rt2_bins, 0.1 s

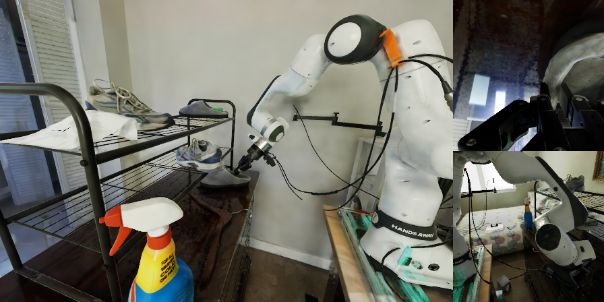R 562 -222 55, 58 26 -77, -42 91 -1, 17. Camera 324 576 405, 34 -90 -28, -93 -36 4

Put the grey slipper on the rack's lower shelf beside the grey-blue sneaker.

0 118 126 129 128 128 128 255
